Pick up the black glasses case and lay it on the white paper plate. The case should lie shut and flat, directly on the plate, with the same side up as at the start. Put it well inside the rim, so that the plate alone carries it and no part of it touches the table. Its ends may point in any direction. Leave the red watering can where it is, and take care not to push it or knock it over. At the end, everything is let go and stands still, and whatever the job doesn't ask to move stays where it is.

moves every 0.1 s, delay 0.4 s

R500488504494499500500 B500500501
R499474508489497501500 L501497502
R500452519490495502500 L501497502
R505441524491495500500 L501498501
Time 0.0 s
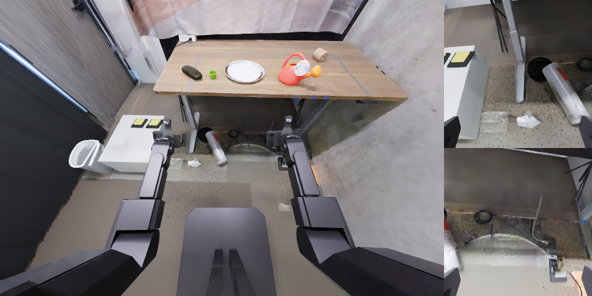C560 R573634348513555582599485494099e575609231 L435635349491554584599517500100e427608232

R506445522491496500500
R503451518489496501500
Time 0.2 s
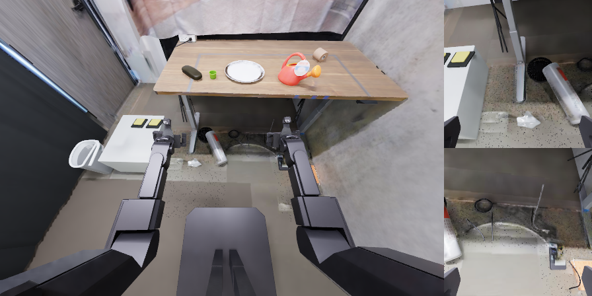C560 R571636346511567573599487498099e575608234 L435635349491554584599517500100e427608232

R502454517488496500500
R504452519488496500500
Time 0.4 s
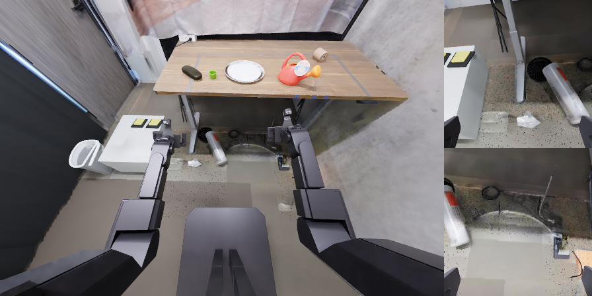C560 R572626350507574567599488502099e578606241 L435635349491554584599517500100e427608232

R504455518487496501500
R504460517486496501500
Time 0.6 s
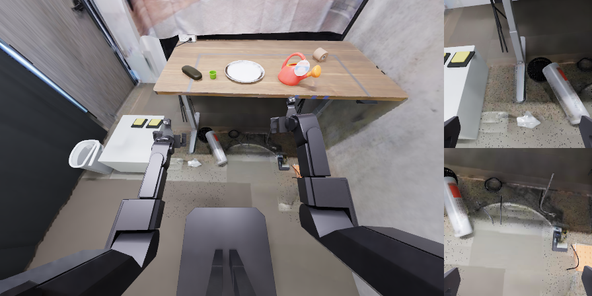C560 R572616352504583556599491507099e580602251 L435635349491554584599517500100e427608232

R507463515485495499500
R523465510482495490500e587376548
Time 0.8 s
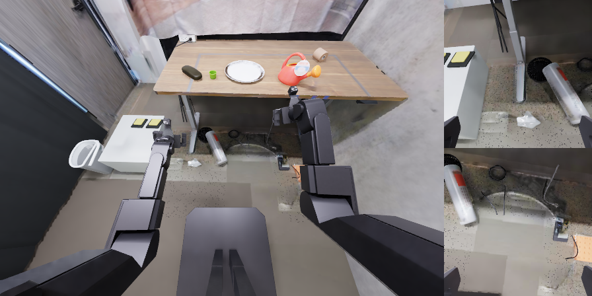C560 R572609355502586550599492510099e582599258 L435635349491554584599517500100e427608232

R519467510483496493500e551389542
R513470511485497495500
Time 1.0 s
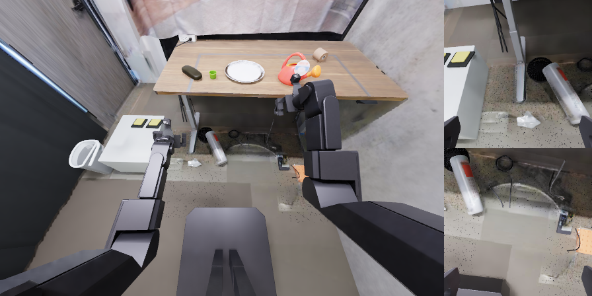C560 R567599359491591541599503516099e596585269 L434635349491554584599517501100e427608232

R514484508493500495500
R510499503497502497500
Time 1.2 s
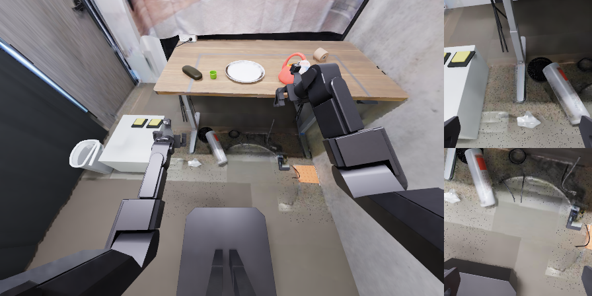C560 R570594360493594532598501518099e606570275 L435635349491554584599517500100e427608232

R507509497e503496499
R506505498
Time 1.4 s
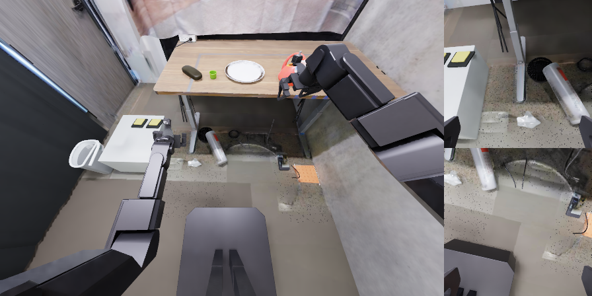C560 R570587362493597522597501522099e612553282 L435635349491554584599517500100e427608232

R506501499
R506498501
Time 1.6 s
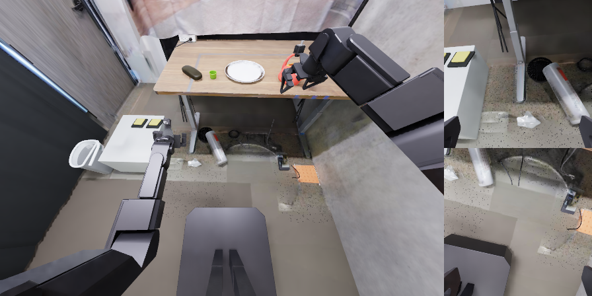C560 R571585363495598521598500522099e613548285 L435635349491554584599517500100e427608232

R505498501
R502498501
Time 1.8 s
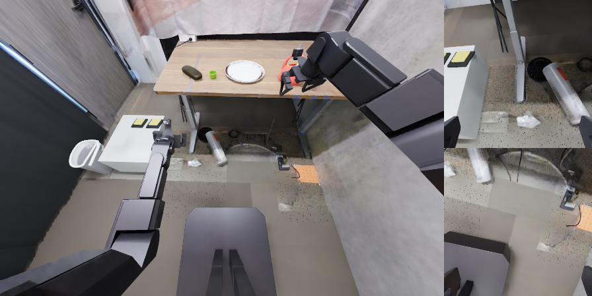C560 R571587362496598519598500521099e613548285 L435635349491554584599517500100e427608232

hold
hold
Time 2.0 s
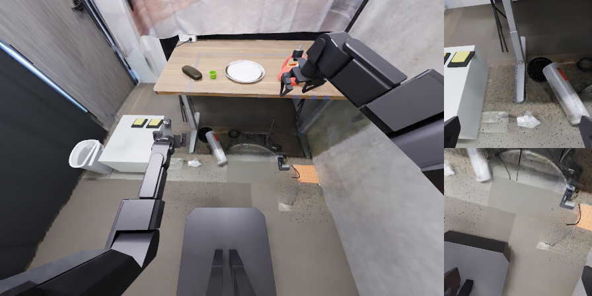C560 R572587362496598519598500521099e613547284 L435635349491554584599517500100e427608232

hold
B505501505
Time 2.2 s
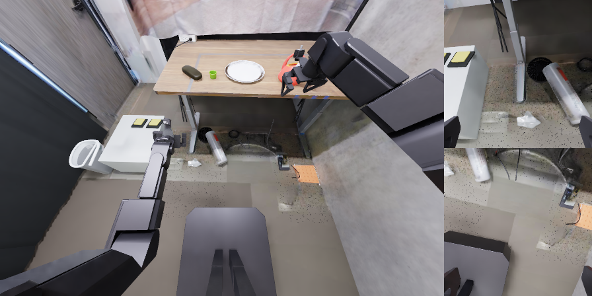C560 R572586362496598520598500520099e613547284 L435635349491554584599517500100e427608232

B510501510
B515501514
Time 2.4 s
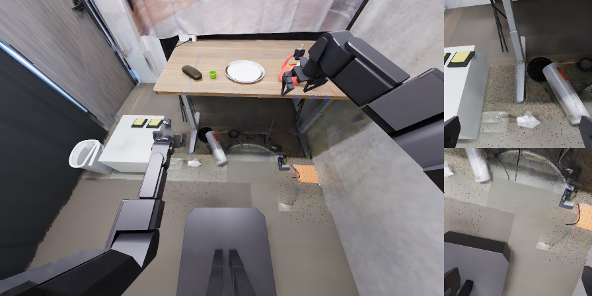C560 R572587362496598519598500520099e613547284 L435635349491554584599517500100e427608232

B519502516
B521502517
B521502517
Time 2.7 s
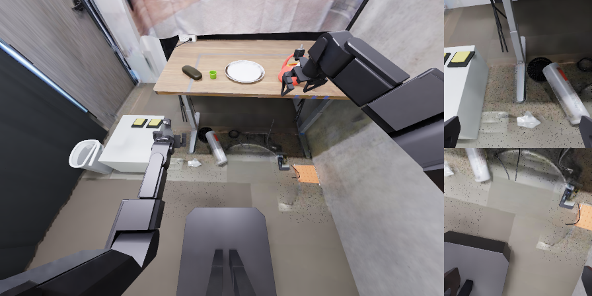C560 R572587363496598519598500521099e613547285 L434635349490554584599517501100e427608232

B521502517
B521502517
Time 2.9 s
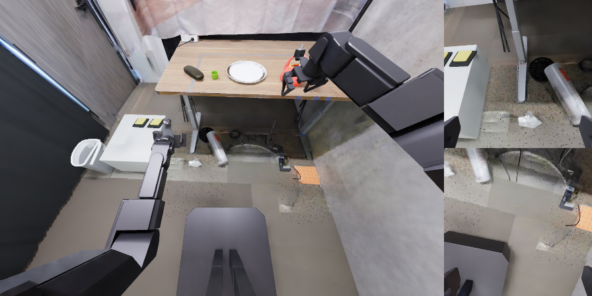C560 R572584364496598519597500524099e615544288 L434633346487554583599517504100e432606228

B521502517
B521503517
